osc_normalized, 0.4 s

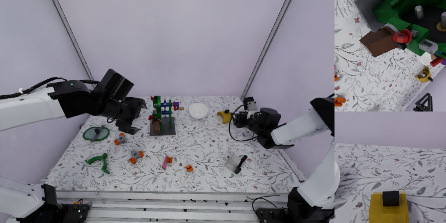R 446 -367 111, 94 18 -28, 19 -98 -1, 52. L 279 118 245, 50 -39 -77, 74 -28 62, 82. Camera -74 2 598, 74 3 -67, 2 -100 -2

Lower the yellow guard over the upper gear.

[-0.001, 0.002, -0.002, 0.006, -0.007, 0.002, -0.13, 0.000, 0.000, 0.000, 0.000, 0.000, 0.000, -0.74]
